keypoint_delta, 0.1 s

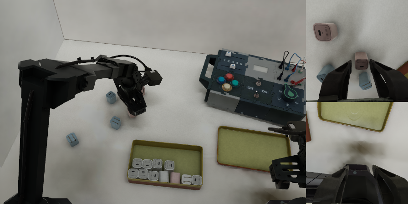R 342 677 215, 0 100 0, 100 0 1, 52. L -75 785 511, 0 100 0, 49 0 -87, 39. Camera 820, 0 82 57, 100 0 0

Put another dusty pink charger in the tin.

R500500500504500501495500500 L500500500488500520512500480
